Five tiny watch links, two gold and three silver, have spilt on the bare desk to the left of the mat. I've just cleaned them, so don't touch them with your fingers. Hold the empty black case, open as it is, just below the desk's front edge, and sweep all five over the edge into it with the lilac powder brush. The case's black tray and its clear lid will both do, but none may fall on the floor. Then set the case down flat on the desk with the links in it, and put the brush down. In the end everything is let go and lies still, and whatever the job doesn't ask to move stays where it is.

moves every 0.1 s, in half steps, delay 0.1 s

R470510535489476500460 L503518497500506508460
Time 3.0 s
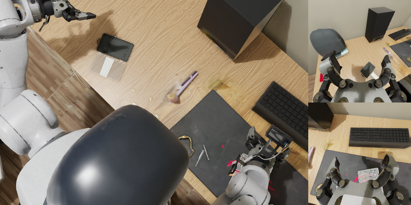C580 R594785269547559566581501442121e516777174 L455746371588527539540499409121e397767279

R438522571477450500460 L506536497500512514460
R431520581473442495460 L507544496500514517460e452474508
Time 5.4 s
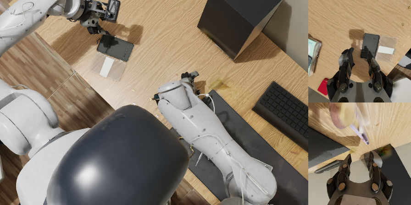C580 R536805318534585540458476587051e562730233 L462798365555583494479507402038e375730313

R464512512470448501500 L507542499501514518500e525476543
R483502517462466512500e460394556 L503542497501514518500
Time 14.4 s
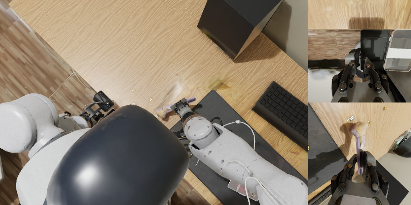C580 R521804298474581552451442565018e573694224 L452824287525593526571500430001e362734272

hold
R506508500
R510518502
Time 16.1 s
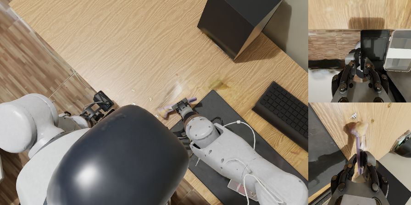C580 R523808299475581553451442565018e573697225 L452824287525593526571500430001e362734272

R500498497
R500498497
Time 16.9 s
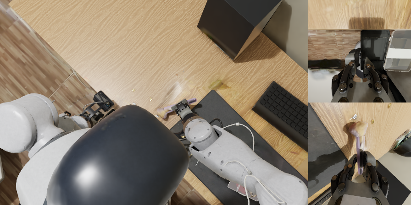C580 R522808298475580554451441565018e573697225 L452824287525593526571500430001e362734272

R464502480
R442502467
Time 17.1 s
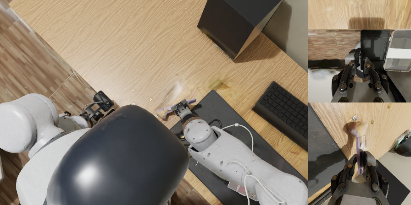C580 R522807298476580555451441565018e573698225 L452824287525593526571500430001e362734272

R428502458
R430502459
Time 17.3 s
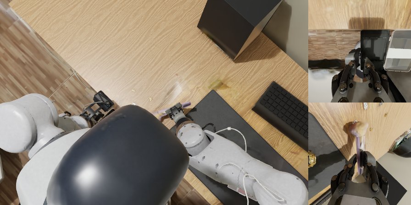C580 R516808294476580555452441565018e572699226 L452824287525593526571500430001e362734272

R431502461
R430502459e494532511
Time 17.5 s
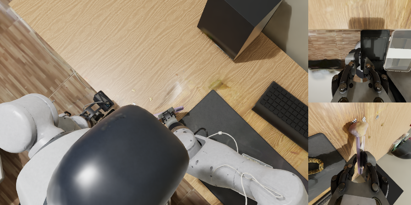C580 R510808290476580555452441565018e572700228 L452824287525593526571500430001e362734272

R430502459e494536511
R430502459
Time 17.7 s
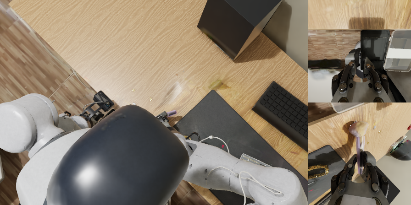C580 R503808287476580555451441565018e571703229 L452824287525593526571500430001e362734272

R454488472
R475474486
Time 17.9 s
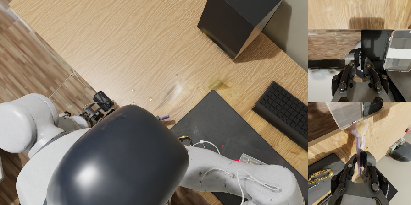C580 R498808283476580555452441565018e570706230 L452824287525593526571500430001e362734272

R509474535504486499490
R529480573504472499490
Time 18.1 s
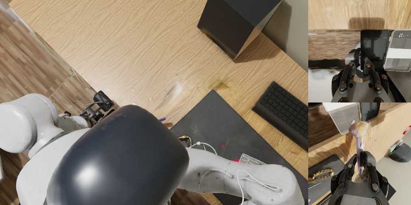C580 R495805282473580554450441563018e570704230 L452824287525593526571500430001e362734272

R561492620507458496490
R569500645510448496490e484488518
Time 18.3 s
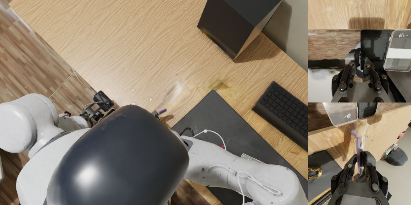C580 R498804290465579550442440555018e569700230 L452824287525593526571500430001e362734272

R557512598509472494490e488512517
R522518537503496497490
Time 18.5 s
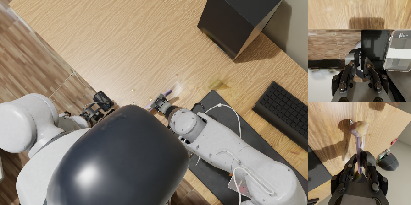C580 R505804304459578547433439543018e568699232 L452824287525593526571500430001e362734272

R493520496
R496512499
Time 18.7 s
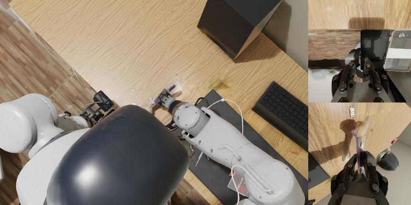C580 R506806306459578546432439542018e568701233 L452824287525593526571500430001e362734272

R497506500
hold
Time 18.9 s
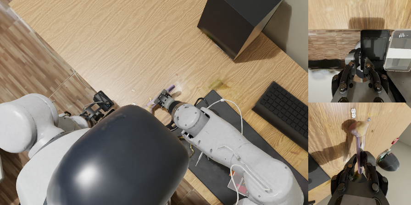C580 R506807306458578546432439542018e567701233 L452824287525593526571500430001e362734272

hold
hold
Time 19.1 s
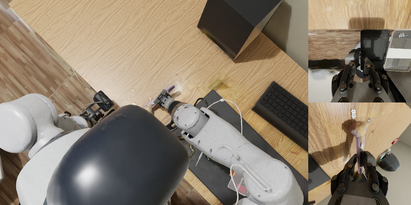C580 R506807306458578546432439542018e567701233 L452824287525593526571500430001e362734272

R492502500500490500490
R482502498500480500490
R467502466500488500490
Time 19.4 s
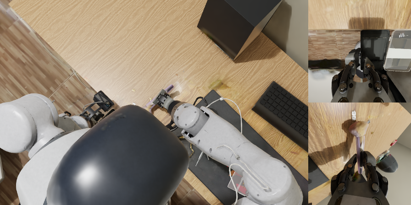C580 R504807305456578544430439538018e567701234 L452824287525593526571500430001e362734272

R453502434
R440504410
